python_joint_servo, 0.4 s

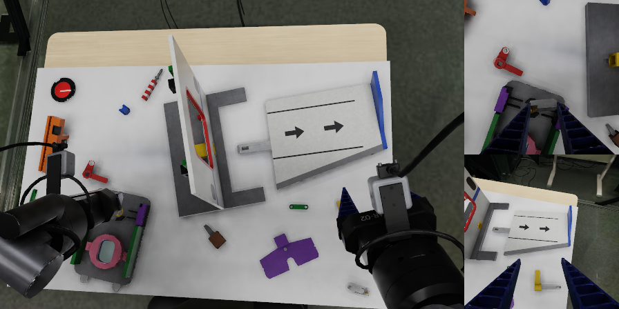R joints 8 -101 58 -138 52 39 32, 244 -319 201, 72 19 -67, 26 -97 0, 60. L joints 13 19 -31 -126 -4 78 44, 236 140 80, 40 -6 -92, 18 -97 14, 39. Camera 155 -203 856, 21 13 -97, 3 -99 -13
right.servo_j([0.135, -1.763, 1.007, -2.407, 0.915, 0.684, 0.551])
right.gripper.move(0.060)
left.servo_j([0.222, 0.335, -0.548, -2.207, -0.068, 1.355, 0.774])
left.gripper.move(0.039)

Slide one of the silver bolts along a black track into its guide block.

left.servo_j([-0.122, 0.234, -0.319, -1.965, 0.265, 1.689, 0.606])
left.gripper.move(0.033)
